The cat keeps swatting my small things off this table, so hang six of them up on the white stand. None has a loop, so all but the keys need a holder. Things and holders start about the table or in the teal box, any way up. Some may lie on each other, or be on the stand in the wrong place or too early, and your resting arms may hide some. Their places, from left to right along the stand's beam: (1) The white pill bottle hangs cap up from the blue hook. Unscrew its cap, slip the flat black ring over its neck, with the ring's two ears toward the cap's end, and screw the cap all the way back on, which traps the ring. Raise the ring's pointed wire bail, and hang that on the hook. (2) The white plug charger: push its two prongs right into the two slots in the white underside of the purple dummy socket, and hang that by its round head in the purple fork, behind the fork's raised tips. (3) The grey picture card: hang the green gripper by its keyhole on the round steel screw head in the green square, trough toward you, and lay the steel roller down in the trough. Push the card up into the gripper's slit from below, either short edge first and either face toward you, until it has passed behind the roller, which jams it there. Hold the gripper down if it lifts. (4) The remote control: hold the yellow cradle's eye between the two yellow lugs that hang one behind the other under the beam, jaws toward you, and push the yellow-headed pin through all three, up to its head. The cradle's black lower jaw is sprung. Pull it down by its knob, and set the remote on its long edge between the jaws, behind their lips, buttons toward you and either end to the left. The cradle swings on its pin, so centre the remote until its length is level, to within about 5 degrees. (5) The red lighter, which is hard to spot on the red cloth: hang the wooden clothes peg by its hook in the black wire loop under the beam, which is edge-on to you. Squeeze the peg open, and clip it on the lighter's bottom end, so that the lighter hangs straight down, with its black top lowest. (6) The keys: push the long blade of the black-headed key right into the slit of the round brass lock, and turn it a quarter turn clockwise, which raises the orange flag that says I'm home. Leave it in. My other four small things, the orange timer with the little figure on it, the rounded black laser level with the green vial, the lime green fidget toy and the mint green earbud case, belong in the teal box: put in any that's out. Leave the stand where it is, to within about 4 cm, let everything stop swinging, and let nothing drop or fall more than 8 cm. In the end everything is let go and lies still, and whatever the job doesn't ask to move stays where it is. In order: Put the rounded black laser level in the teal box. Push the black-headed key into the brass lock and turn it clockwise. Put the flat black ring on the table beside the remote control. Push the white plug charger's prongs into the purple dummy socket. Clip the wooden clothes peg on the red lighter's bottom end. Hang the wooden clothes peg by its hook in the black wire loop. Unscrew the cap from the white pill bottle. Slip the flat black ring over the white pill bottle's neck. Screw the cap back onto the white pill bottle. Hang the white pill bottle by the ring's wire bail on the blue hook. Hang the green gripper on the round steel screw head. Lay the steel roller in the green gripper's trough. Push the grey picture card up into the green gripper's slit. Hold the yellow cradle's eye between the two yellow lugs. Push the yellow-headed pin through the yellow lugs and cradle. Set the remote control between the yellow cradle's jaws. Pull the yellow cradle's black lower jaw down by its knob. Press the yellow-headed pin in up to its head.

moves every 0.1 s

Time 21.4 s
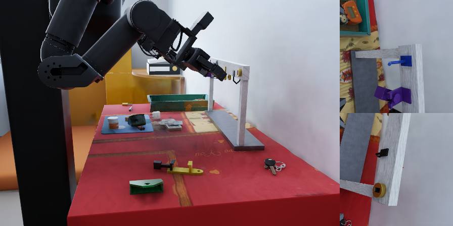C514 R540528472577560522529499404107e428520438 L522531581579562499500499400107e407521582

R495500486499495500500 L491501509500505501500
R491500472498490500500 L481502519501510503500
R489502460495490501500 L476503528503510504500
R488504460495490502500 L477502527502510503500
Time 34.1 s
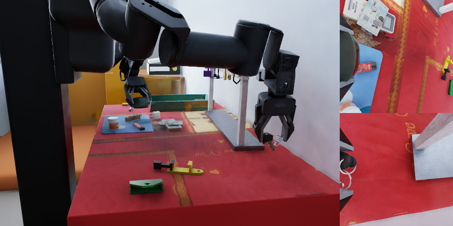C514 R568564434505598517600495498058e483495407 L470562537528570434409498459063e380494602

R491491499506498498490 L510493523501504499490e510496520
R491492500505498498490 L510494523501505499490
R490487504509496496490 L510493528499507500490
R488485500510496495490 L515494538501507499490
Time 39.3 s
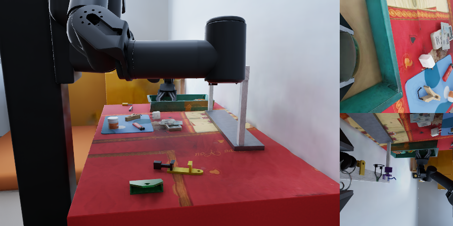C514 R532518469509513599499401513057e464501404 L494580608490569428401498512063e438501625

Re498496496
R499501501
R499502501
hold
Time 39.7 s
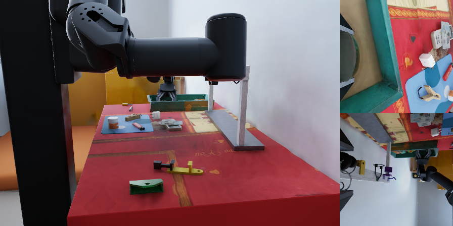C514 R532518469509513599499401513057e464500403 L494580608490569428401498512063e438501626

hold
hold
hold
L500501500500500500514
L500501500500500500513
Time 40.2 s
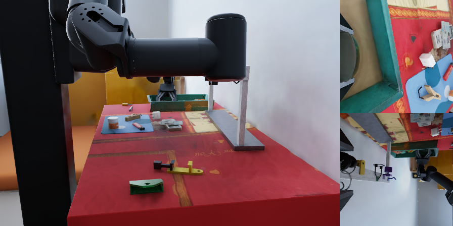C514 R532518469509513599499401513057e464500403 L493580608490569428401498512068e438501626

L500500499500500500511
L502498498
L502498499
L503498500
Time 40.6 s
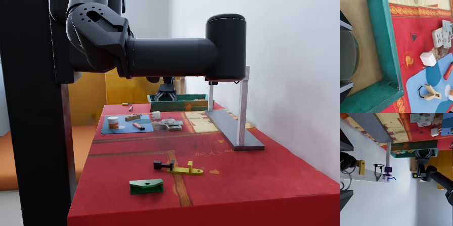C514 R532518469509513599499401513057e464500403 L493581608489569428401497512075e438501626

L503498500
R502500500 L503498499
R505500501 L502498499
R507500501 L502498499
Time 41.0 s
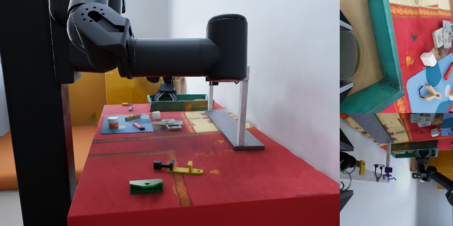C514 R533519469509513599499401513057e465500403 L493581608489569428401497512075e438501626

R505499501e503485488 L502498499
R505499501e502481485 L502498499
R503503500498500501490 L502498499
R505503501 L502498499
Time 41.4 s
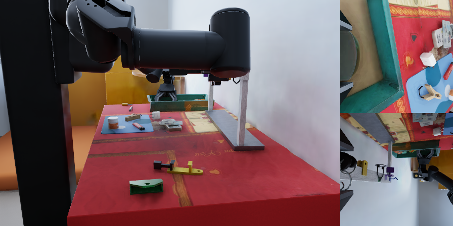C514 R534519470509513599500401513057e466495399 L493581608489569428401497512075e438501626

R505500500 L502499499
R506499500e507485491
R507499500e508481489
R505501500
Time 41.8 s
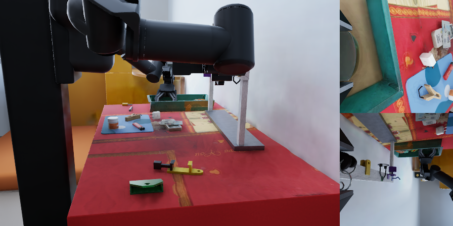C514 R537519470510512599500401513057e468491397 L493581608489569428401498512075e438501626

R504501501
R506500499e507489495
R507499499e509486494
R507499500
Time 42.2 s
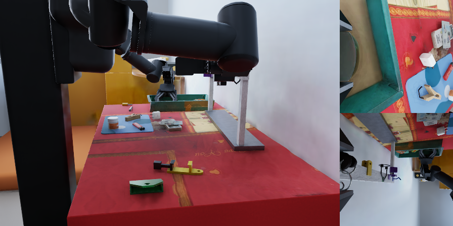C514 R538519470509513599500401513057e470488395 L493580608490569428401498512075e438501626

R505500500
R507499500
R507499501e509491498
R507499500e508489497
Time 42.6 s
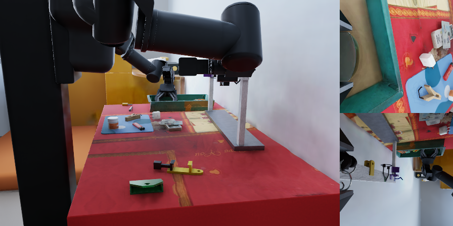C514 R540519470510512599500401513057e472486395 L493580608490569428401498512075e438501626

R505499500
R505499500
R505499500
R505499500 Le503496503
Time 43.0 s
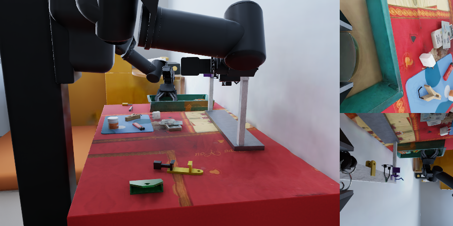C514 R542519470509513599500401513057e474486396 L493580608490569428401498512075e438501626

R504499500e505493498 Le503496503
R503499500e504493498 L497500502
R503499500 L498500501
R503498500
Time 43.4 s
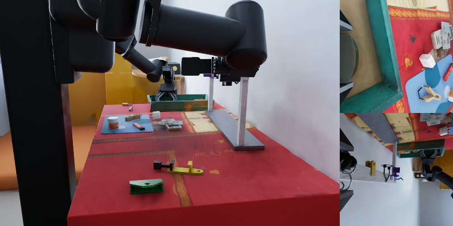C514 R542519470509513599500401513057e475484395 L494580608490569428401498512075e439500626

R500500500 L500500500
R500500500500500500490
hold
hold
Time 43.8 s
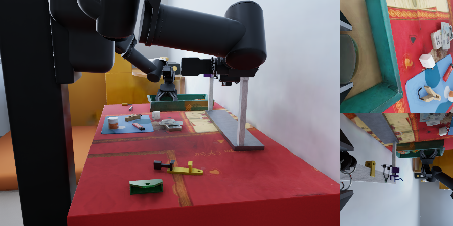C514 R542519470509513599500401513057e475484395 L494580608490569428401498512075e439500626

hold
R501498499507504500490 L499489502
R501496498513509500490 L499477503
R501497497516511501490 L498471504
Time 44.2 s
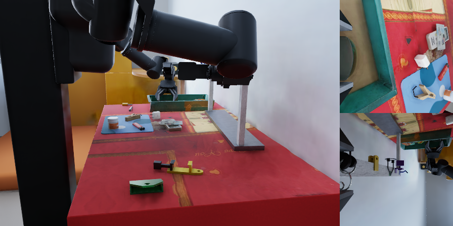C514 R542519470516501599501400501057e471486395 L494574608490569428401498512075e436496630

R501497496516510501490 L498472503
R501498497510506501490 L498484502
R501498497508506501490 L499486502
R502497497510507501490 L499483501
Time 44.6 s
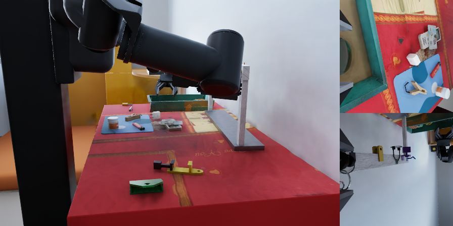C514 R542518469526486596502401485057e466490396 L494566609490569428401498512075e432489634

R502498497510507501490 L500482503
R502498497506504501490 L499490501
R503498496509506502490 L499497501
R503497495514509503490
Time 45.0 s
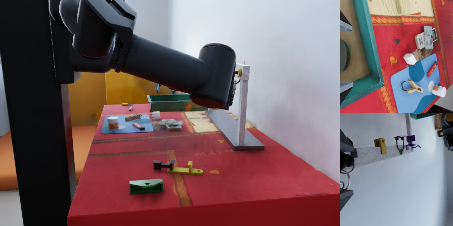C514 R542518469534474591503404472056e462494398 L493563609490569428401498512075e431486636

R503498495517510504490
R504498494516510505490
R504499494516510506490
R504499493516510506490
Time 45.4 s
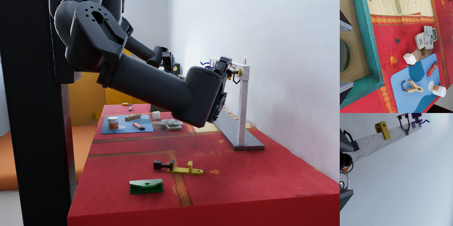C514 R542517468547458578506414450056e457501402 L493563609490569428401498512075e431486636

R504500493516510506490
R504501493516510506490
R504501493516510507490
R504501493516509508490e488508508
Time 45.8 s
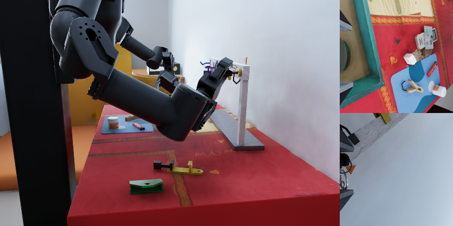C514 R543517467560447560506429430055e451506407 L493563610490569428401498512075e431486636

R503502493515509509490e488507508
R504502493515508509490
R504503493515507509490
R504504494515507510490
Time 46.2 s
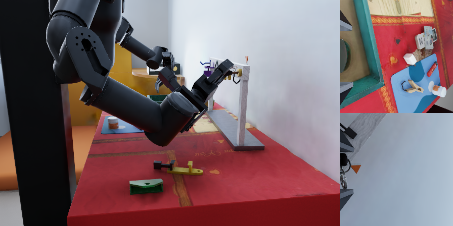C514 R543517466571444542508447415055e447510411 L493563610490569428401498512075e431486636

R504504494515507511490
R503505494515507511490
R503506494514506511490
R503506495514505511490
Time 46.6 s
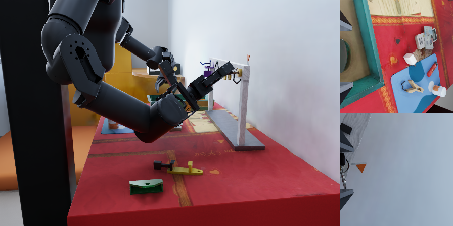C514 R544518465582447524508469405054e441512414 L493563610490569428401498512075e431486636

R503507495515504511490
R502507496515503512490
R502508496514503513490
R502508497514502513490
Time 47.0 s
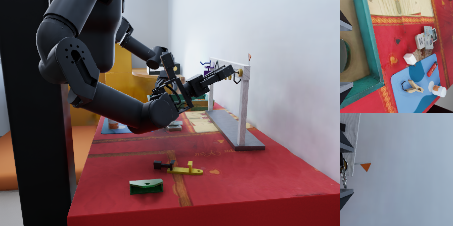C514 R544518464590457510508493401054e437512416 L493563610490569428401498512075e431486636

R502509497514501512490
R501509498514501512490
R501509499514500513490
R501510499514499513490
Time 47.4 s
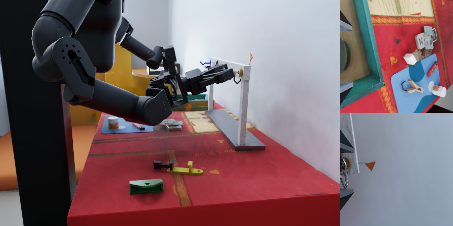C514 R545519463595470502508517402053e435511415 L493563610490569428401498512075e431486636

R500509500507499508490
R500507501501500504490
R500507500
R500507500
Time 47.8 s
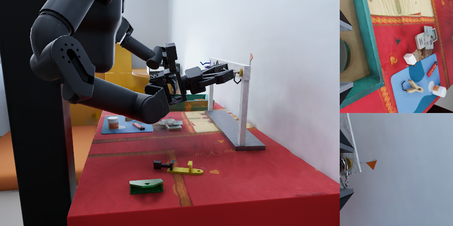C514 R545519463596473501507522403053e434510414 L493563610490569428401498512075e431486636

R500507500
R500507500
R500507500
R500507500
R500507500499500502517
R500507500499500502517
R500506500499500502514
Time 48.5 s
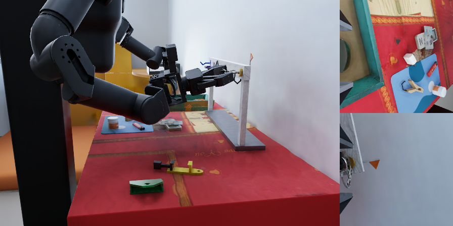C514 R545521463597475501507521403067e434510414 L493563610490569428401498512075e431486636

R499502501
R499502500
R499502500
R499502500
R487505500
R474508500
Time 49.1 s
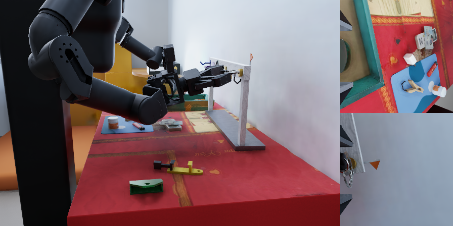C514 R542521463597474501507521402068e432510414 L493563610490569428401498512075e431486636

R470512506
R472512512499500502500
R485509523498499503500
R498506532497499504500
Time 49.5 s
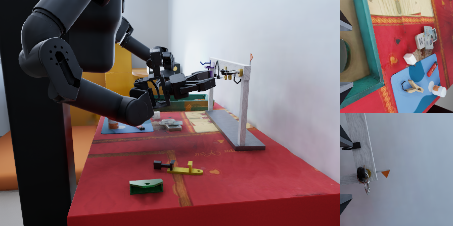C514 R533526470597478503507518402068e427510417 L493563610490569428401498512075e431486636

R503502535498500503500
R504500535498500502500e496512523
R505501536498499503500
R505501535498500503500
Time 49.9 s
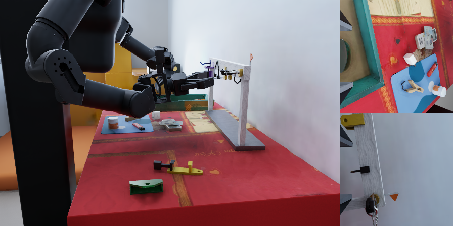C514 R535527484598483504506515401068e426515426 L493563610490569428401498512075e431486636

R504499535498500502500
R504500536498499503500
R504501535498499503500
R504500535498500502505
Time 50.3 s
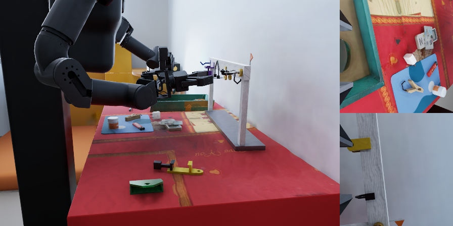C514 R536528499599487505506511401069e427519435 L493563610490569428401498512075e431486636

R505501536497500502505
R505501536497499503500e516509517
R505501535498499503500e520509514
R505500537498499502500
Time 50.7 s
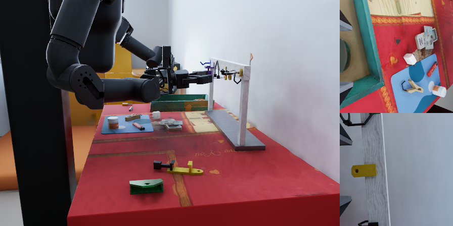C514 R538530513600492506506507400073e432522443 L493563610490569428401498512075e431486636

R504501537497499502500
R504502536497499503500
R504502536498500503500e526506517
R504500533498500502500e531506513
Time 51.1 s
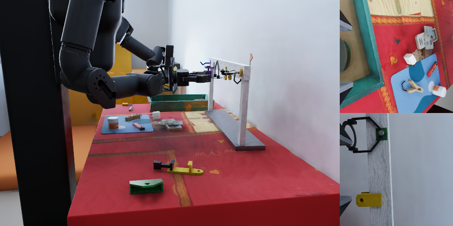C514 R539531525600497505505505400073e437524451 L493563610490569428401498512075e431486636

R504497524498498500500
R503499518499499501500
R502502517e519502506
R502500517499500501500e524502504
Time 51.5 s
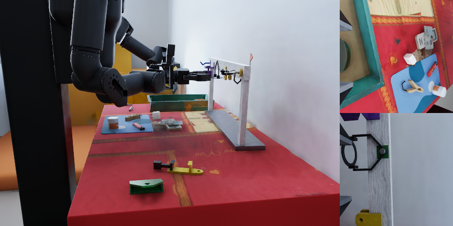C514 R540532535600499506506503400073e445526455 L493563610490569428401498512075e431486636

R503499515
R502499512498499500500
R501500509e516500501
R501499507e519500499
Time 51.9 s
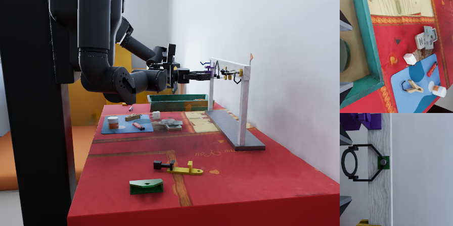C514 R540532539600500506506501400073e451526457 L493563610490569428401498512075e431486636

R502498508499499500500
R502500508
R502500507e515499501
R501500505e518499498
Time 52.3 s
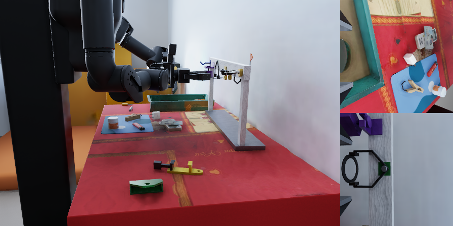C514 R541532542600501507507501400073e455526458 L493563610490569428401498512075e431486636

R502497503
hold
hold
hold
R508500501
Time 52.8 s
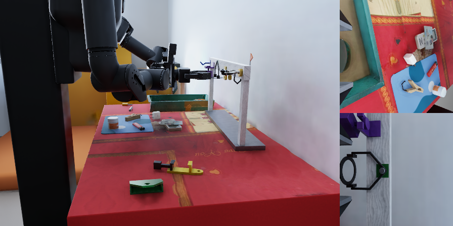C514 R541532543600501507507500400073e458525457 L493563610490569428401498512075e431486636

R515500501
R517499501
R513499501e519497499
R510499501e520497497
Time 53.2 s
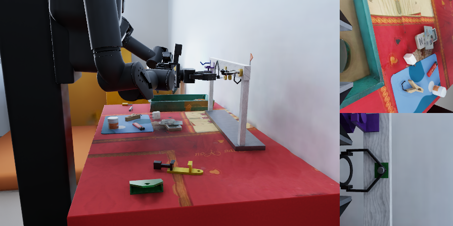C514 R547532543600501507507501400073e462525458 L493563610490569428401498512075e431486636

R507497501
R505499501
R506501500
R507500501e512497499
